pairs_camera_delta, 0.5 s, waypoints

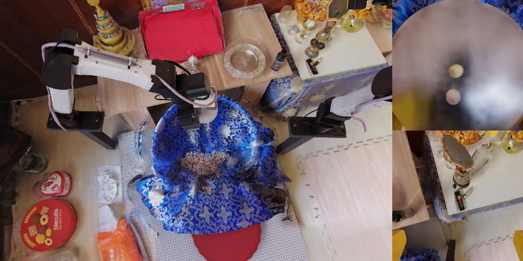R 514 -371 662, 2 -15 99, 100 3 -1, 94. L -4 -72 813, 33 27 90, 5 95 -30, 93. Camera 816, 0 -32 -95

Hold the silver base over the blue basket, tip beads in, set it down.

R: position x=+0 y=+0 z=+0 rotation rx=+0.1 ry=+0.0 rz=+0.0 | L: position x=+7 y=+3 z=-9 rotation rx=-1.2 ry=+1.4 rz=+1.5 grip=-6
